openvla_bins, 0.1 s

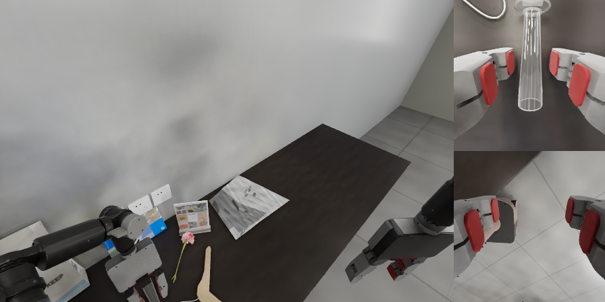R 420 359 625, 0 77 64, 100 -1 1, 106. L -270 548 795, 14 88 46, -80 37 -47, 62. Base. Camera 936, 0 -79 -62

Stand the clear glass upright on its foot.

128 128 128 128 128 128 255 130 128 128 128 129 128 143 128 128 128
